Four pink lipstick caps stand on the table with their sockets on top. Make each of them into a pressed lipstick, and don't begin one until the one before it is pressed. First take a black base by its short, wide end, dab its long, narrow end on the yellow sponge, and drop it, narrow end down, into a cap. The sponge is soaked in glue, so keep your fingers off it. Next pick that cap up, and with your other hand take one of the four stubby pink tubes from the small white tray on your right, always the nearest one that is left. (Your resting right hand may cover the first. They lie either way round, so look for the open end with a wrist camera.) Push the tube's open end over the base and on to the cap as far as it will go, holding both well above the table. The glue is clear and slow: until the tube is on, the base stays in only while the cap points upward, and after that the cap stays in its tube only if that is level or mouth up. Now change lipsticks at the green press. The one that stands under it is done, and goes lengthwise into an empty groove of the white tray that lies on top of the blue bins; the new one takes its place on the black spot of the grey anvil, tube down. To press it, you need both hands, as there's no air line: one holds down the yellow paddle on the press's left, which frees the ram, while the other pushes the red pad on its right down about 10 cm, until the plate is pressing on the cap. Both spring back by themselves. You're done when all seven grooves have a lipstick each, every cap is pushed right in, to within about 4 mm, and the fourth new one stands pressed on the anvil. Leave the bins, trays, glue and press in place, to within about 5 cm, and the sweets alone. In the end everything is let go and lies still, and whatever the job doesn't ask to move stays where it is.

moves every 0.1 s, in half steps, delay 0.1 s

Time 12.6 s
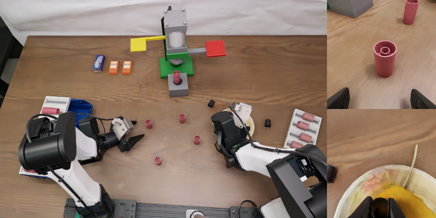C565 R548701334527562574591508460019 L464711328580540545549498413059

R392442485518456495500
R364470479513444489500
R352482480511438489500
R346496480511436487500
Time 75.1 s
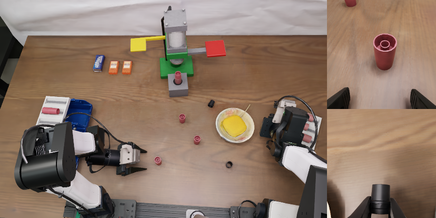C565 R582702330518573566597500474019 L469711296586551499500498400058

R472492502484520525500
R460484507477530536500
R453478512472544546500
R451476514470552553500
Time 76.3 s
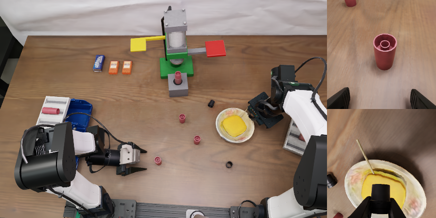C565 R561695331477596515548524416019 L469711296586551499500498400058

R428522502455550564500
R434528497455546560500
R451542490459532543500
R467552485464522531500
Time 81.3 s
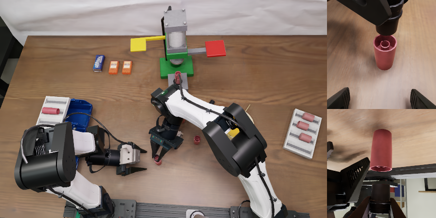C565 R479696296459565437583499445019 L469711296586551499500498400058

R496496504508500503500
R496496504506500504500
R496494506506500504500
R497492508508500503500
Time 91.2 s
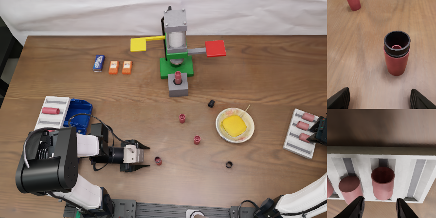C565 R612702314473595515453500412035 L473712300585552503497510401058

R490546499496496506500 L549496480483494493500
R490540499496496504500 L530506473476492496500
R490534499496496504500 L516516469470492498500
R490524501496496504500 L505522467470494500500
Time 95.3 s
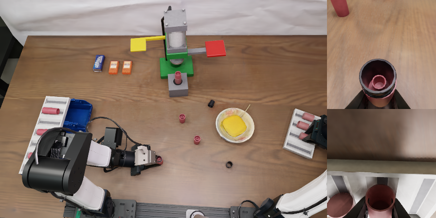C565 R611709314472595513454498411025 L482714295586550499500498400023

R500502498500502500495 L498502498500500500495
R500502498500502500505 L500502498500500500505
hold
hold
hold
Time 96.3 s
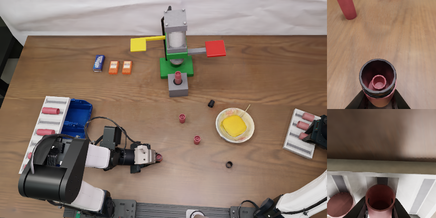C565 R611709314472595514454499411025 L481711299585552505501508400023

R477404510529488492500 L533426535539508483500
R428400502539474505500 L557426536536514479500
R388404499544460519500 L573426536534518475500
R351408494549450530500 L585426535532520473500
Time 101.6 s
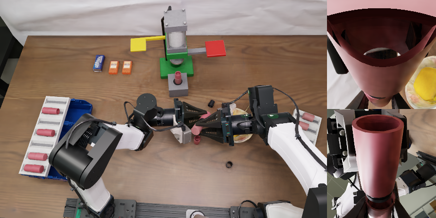C565 R512663310403523501517576438025 L523673322600507501494583444023

R502502504
hold
hold
hold
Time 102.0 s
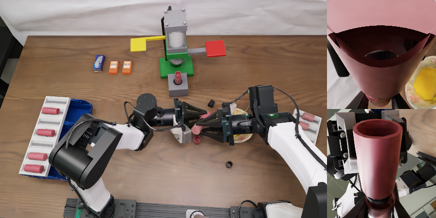C565 R512663311403523502517576437025 L523673322600507501494583444023

hold
R502502502 L500500498
R504502504500502500500 L500500496
R504500502 L498498496
L495498492
L493494489
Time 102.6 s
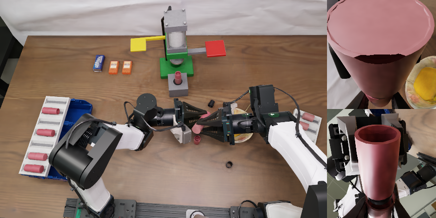C565 R513664312403523503516576437025 L523673322600507501494583444023

L491492485
L491494485
L491502485
L491506487
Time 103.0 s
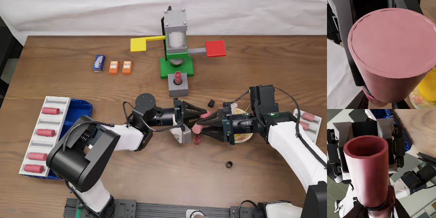C565 R513664312403523503516576437025 L522671322600506501495584445023

L491506487
L493506487
L493506487
L495504486
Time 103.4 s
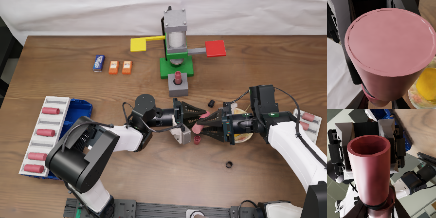C565 R513663311403523503516576437025 L522671322600507502495583445023

L497502488
L499500492
L500502496
hold
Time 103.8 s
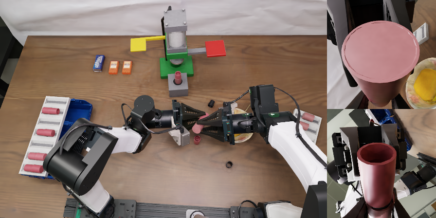C565 R513664312403523503516576437025 L521671321600507502495583444023

hold
hold
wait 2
L498500498
L494498495
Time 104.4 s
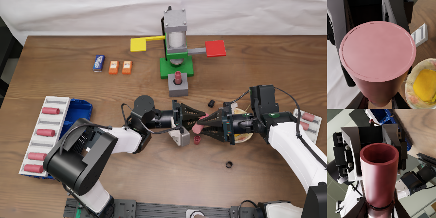C565 R513663312403523503516576437025 L521671320600507501494583444023

L491492489
L489486485
L489484483
L489484483
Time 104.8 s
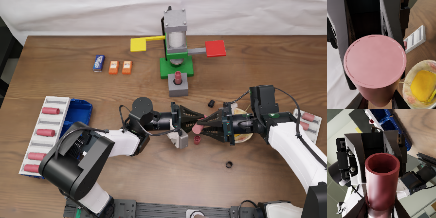C565 R513664311403523503516576437025 L520671318600508501494582444023

L493490489
L498494496
hold
hold
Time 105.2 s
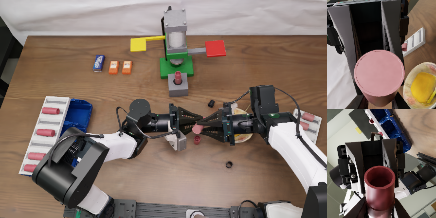C565 R513664311403523503516576437025 L519669316600507501494583444023

R500500500510500499500 L498496502510500499500
R500498500520500498500 L498492504520500498500
R498496500540500497500 L498486506542500497500
R498494502554500496500 L501480508558500495500
R498494502562502493500 L501476508570500494500
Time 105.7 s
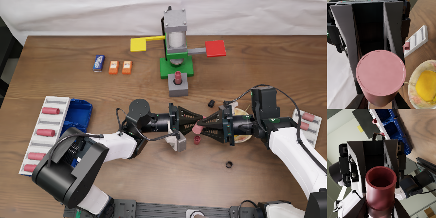C565 R513663311403522506516585449025 L519668317600506502495588453023

R498496504563504491500 L500476506574502496500
R498496506563504491500 L500476506576502496500
R501494508563504491500 L502474506578502496500
R501494508565504491500 L502474504580502496500
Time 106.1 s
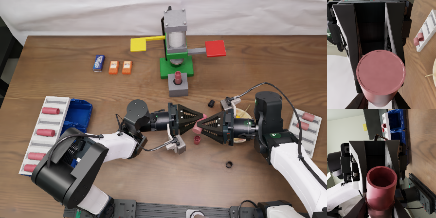C565 R513662311403520515518597482025 L519664318600502503498599486023

R499492508565504491500 L502472502580502496500
R499494508550504492500 L502478502564502495500
R499494508536506493500 L502482502548502496500
R501496508520506494500 L502490502530502500536
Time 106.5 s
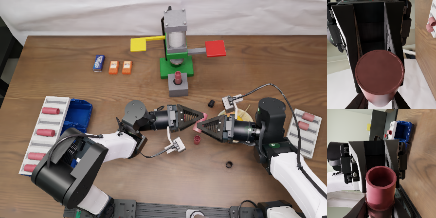C565 R513661311404517521520597513025 L519661318600499503501598520023

R501498510512506495500 L502496504518502501536
R499500508506504498500 L502494506512502499520
R499502508 L503492508508500497500
R498504506 L503492510506498498500
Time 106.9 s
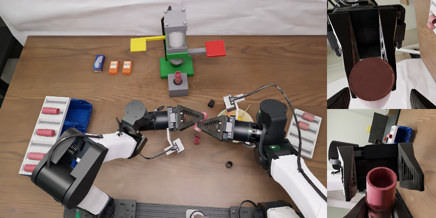C565 R513660312404516523521596520025 L519661317600499501501596527058

R498506504 L503492512506498498500
R498506504 L503494512
R500504504 L503494510
R500504502 L503498508
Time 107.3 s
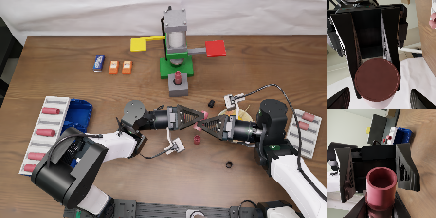C565 R513660312405517525522595520025 L519660318600498501502595530058

L502502506
L484504505
L468504503
R500504502500500498500 L446510504490498501500
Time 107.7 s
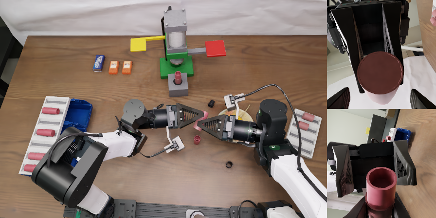C565 R513660313405517525522595520025 L518659320600497503502595531058

R500502504 L434520501480498502500
R505508518513498493500 L441532513454494498500
R511514531523498490500 L458536527433488493500
R516518551543494482500 L473552542411484491500
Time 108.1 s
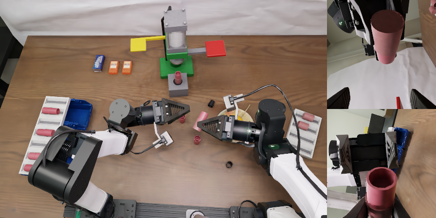C565 R513663313405519524524595520025 L508659325599495509503597526058

R522514568558492477500 L476560552401478490500
R526514576570490474500 L475556562401470486500
R526516578578488474500 L474550570402466482500
R526516578580488471500 L472554575404464478500
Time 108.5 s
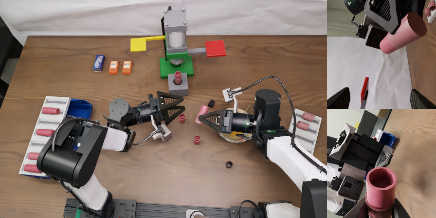C565 R516670322406524526533586539025 L505667333598497521506598484058

R526518578578488472500 L470552579406462476500
R528520578578488470500 L470548581407460471500
R531522580576490470500 L470548581411460469500
R531524580576490470500 L468554581411460465500
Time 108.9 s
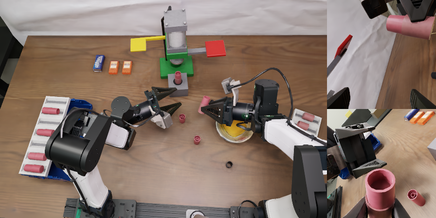C565 R519675334409528529540562567025 L501675344592501538522581445058

R529524582574490470500 L466558579411460463500
R529522584574490470500 L466558577411462463500
R531520584572490470500 L468556577411464463500
R528514570562492475500 L470550571417466463500
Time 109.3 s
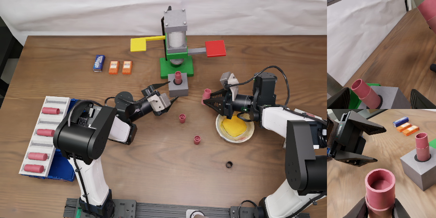C565 R523682345411531534543530585025 L497684356584509553544546423058

R525510558553494480500 L471546565425468464500
R517500539537496487500 L478536548442474473500
R514494529523498492500 L483528534456480479500
R512488521514500497500 L489514517473488486500
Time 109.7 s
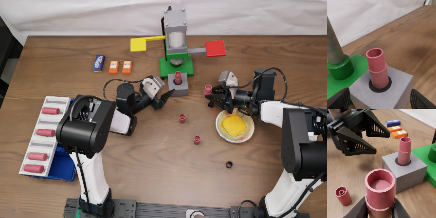C565 R525686351413532538541506591025 L494691365578518560560510420058

R510486519510500499500 L495510508483492491500
R509488517506500500500 L496510502490494495500
R509488517 L498508502494496498500
R507490511 L498508502494496498500
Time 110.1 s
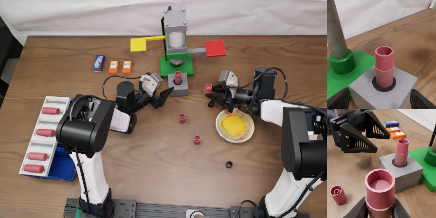C565 R526685353413531539541501591025 L493691367576519562562501422058

R504496504 L498508500
L500508500
L500506500
L500504500
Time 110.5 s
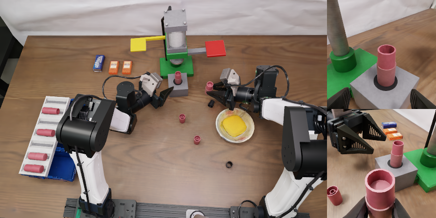C565 R527684354414531539542500591025 L493692367576520562564500423058

hold
hold
hold
L515500507
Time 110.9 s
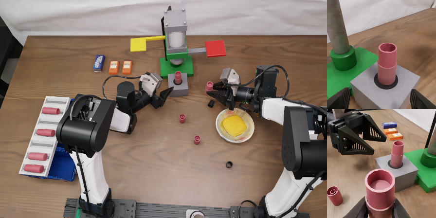C565 R526684354413531539541501591025 L492692367575520563564499423058

L531500514502502500500
L548500526
L563500531504502500500
L554506528
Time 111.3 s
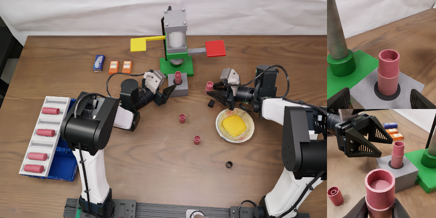C565 R526684354413531539541501591025 L497692371576520563564500423058

L540512521500500500500
L521516510
L512510503
L508504499
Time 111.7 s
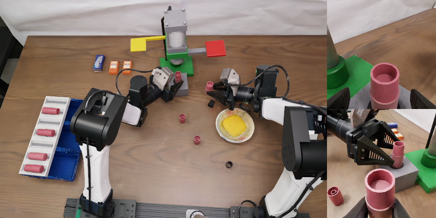C565 R526684354413531539541501591025 L502694374575520563564500423058

L508500497
L510498497
L510498497
L510498497
L508496497
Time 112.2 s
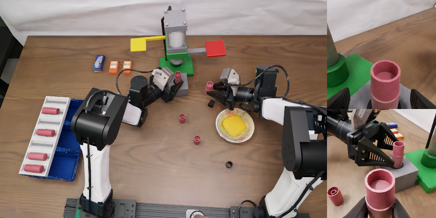C565 R526684354413531539541501591025 L502695374575520563564500423058

L506498498
hold
hold
hold
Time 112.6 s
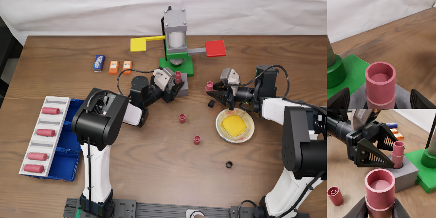C565 R526684354413531539541501591025 L503695374576520562564500423058

hold
L500498500498500500460
L500500500498500500460
L500498500500500500481
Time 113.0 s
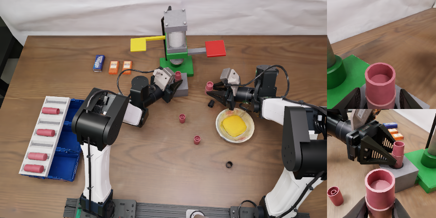C565 R526684354413531539541501591025 L503695374576520562564500423032

L500500500500500500494
L500500500498500500494
L500500500498500500494
L500498500500500500504
hold
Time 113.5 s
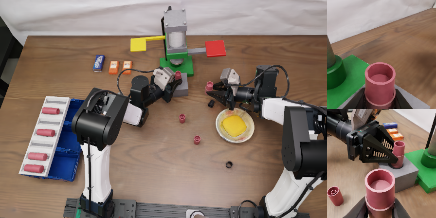C565 R526684354413531539541501591025 L503695374576520562564499423025

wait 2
L496486498502500500500
L494474498506500500500
L464464475504498498500
L434454451
R498500500 L402446434491484493500
L382442433481472487500
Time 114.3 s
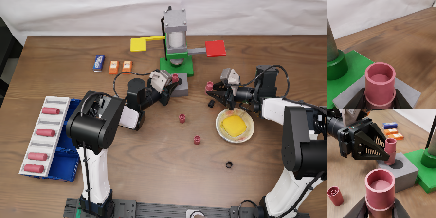C565 R526684354413531539541501591025 L498693369574521564565498424025

R487502507502506502500 L374448430464458481500
R477504514502512502500 L366456435454446478500
R460518521496526504500 L361458439452438474500
R442538523489534507500 L357458441452434474500
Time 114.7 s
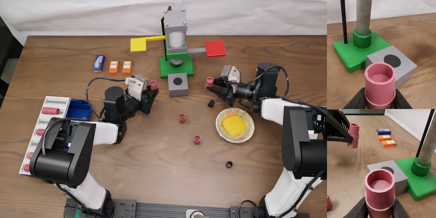C565 R526680358414526545544491589025 L478686358561533572579478443025

R432550534483544511500 L357462441452434474500
R437552543479554512500 L359464441452434474500
R446552555479556510500 L361464441454434476500
R455546562481558508500 L363452449458434477500
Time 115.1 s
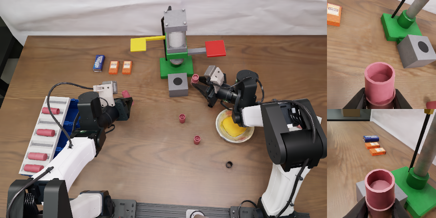C565 R513684363421521558557491582025 L455684346539555574589456486025

R470536571484552503500 L364434459464434479500
R476518578490546501500 L366432461466436481500
R491506565494536500500 L366440457463438483500
R498508544494526500500 L366446455461440483500
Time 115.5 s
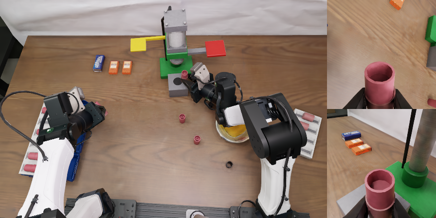C565 R505689372433525570572498569025 L432678336520575563579450534025

R500508522494518500500 L366462455459440485500
R499506510496512500500 L366478451457440485500
R494504504498508500500 L363496445453440486500
R494502502 L361508443451440488500
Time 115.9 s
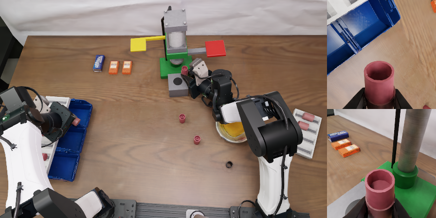C565 R506690376439527574577499564025 L411673326511589544556458572025

R492502501 L361526441449440488500
R492502501 L360538437447440488500
R494502500 L385548445453450490500
L410552453461460491500
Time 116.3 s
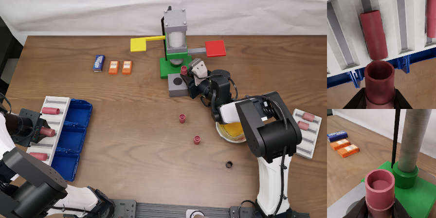C565 R505690376440527575578499563025 L389678317510598519525479594025

L449536468475476494500
L472518482486486499500
L485504489494494500500
L489500493
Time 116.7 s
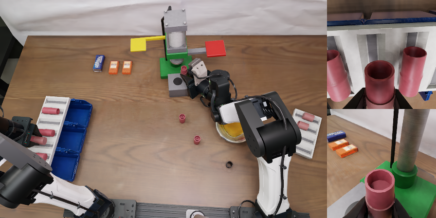C565 R506690376441527576579499562025 L381684313512599507513491599025

L492502495
L492504495
L492504495
L494502495
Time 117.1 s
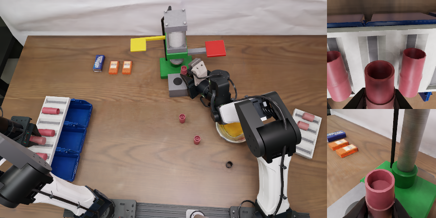C565 R506690376441528576579499562025 L380684313512599507513492599025

L496500494
hold
hold
hold
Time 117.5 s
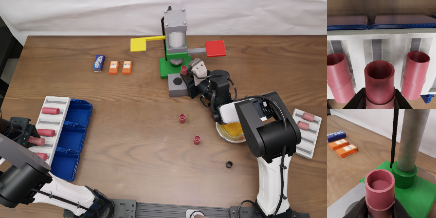C565 R506690376441527576579499562025 L380684312512599506512492599025

hold
R488500495500498500500 L500508500498500498500
R477500490500494500500 L502514500496500496500
R467502485500492500500 L502520500496500494500
R467504485500492500500 L502524500496500494500
R479512488 L504524500493500493500
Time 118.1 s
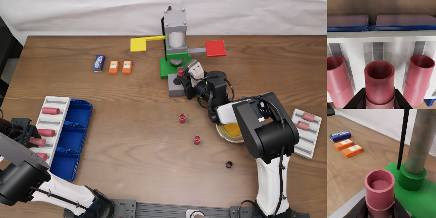C565 R502691375439528574577499564025 L380686312514599504512494599025

R491516493498498498500 L504526498493500493500
R500520498496500498500 L504524500493500493500
R502520498 L504520500496500494500
R502516498 L502512500
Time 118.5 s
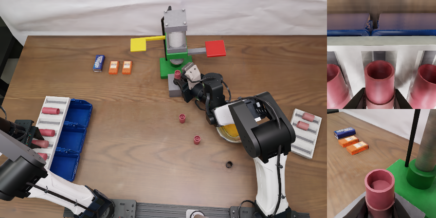C565 R500693373438529572576500565025 L380690312518598501511497599025

R502510500 L502506500
L502506500
L502506500
L502506500500500498514
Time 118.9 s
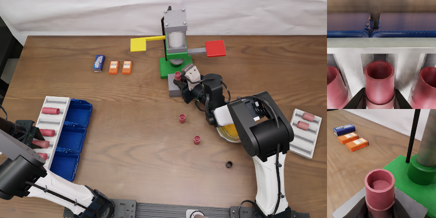C565 R500695373438530572576501565025 L380691312519598500511497599025

L502506500500500498511
L502506500500500498506
L502506500
L504506500
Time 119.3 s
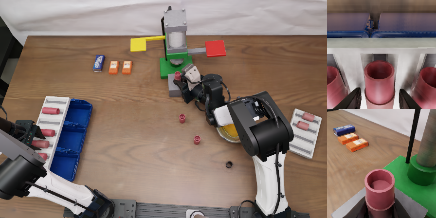C565 R500695373438530572576500565025 L380691312519598500511497599036

L504504500
R502500498498500498534 L504504498
R502500498498500498534 L504504500
R502500498498500500517 L504504500
L504504500
